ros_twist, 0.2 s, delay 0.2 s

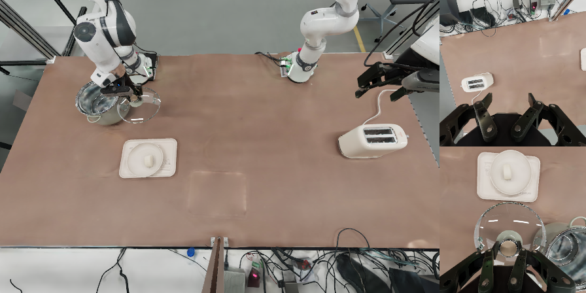R 304 -420 198, 2 -3 -100, 14 -99 3, 46. L 533 448 515, 3 1 -100, -13 -99 -1, 84. Camera 827 29 935, -34 -2 -94, 0 100 -2

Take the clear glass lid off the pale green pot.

right_twist: {linear: {x: 0.009, y: 0.027, z: -0.103}, angular: {x: -0.01, y: -0.02, z: 0.00}}
right_gripper: {position: 0.006}
left_twist: {linear: {x: 0.000, y: 0.000, z: 0.000}, angular: {x: 0.00, y: 0.00, z: 0.00}}
left_gripper: {position: 0.084}
